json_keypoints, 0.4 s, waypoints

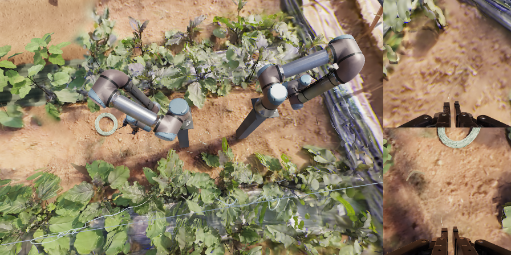R -68 -675 500, 1 -12 -99, -90 44 -6, 9. L -154 684 560, -1 22 -98, 81 57 12, 8. Camera 475 -292 2102, -30 4 -95, 14 99 0
{"right": {"points": [-68.6, -660.3, 618.7, -54.7, -681.0, 500.4, -81.0, -668.2, 498.7]}, "left": {"points": [-152.6, 658.5, 677.6, -142.1, 692.3, 562.1, -165.0, 676.2, 558.8]}}

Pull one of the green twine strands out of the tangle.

{"right": {"points": [-85.8, -640.9, 444.6, -72.2, -651.8, 325.0, -99.6, -642.1, 324.5]}, "left": {"points": [-160.9, 646.4, 502.6, -149.3, 666.6, 384.0, -173.7, 652.1, 382.5]}}
